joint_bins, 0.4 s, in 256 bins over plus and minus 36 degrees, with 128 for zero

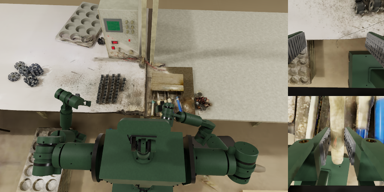R joints 142 -99 21 98 30 -113 -108, 398 -109 56, 34 4 -94, 14 -99 1, 23. L joints -109 -86 109 -139 -7 139 -23, 396 435 104, 29 0 -96, -2 -100 -1, 85. Camera -131 0 1200, 49 1 -87, 4 -100 1

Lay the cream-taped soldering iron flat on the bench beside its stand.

126 125 129 143 129 113 135 30 128 128 128 128 128 128 128 255
